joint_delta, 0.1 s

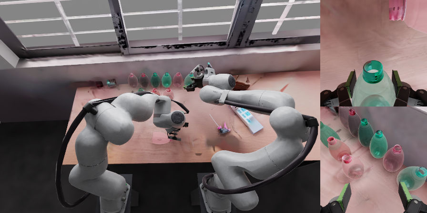R joints -67 46 71 -132 -13 176 -51, 642 -175 197, 47 58 -66, 77 -63 -1, 88. L joints -18 24 -25 -132 61 160 96, 393 -97 51, 28 -7 -96, 20 98 -2, 69. Camera -107 8 1219, 49 1 -87, -1 -100 -2

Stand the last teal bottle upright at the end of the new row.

R500500500500500500500499 L574402421461348464645460
